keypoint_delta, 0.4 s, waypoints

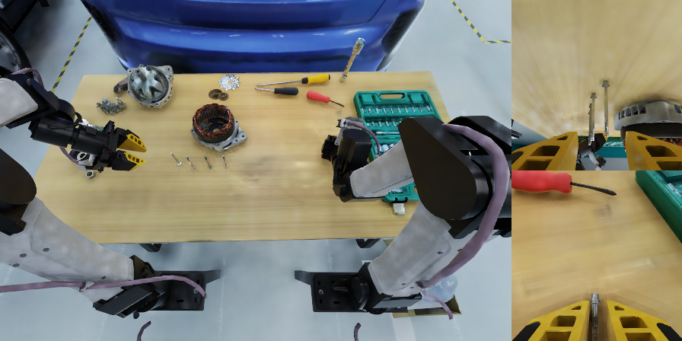R 255 545 358, 18 48 86, 98 0 -20, 10. L -303 468 256, 62 78 8, -14 2 99, 31. Camera 557, 0 91 41, 100 0 0

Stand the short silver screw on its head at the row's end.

R498503493507511493488510498 L500500500499500504501500495
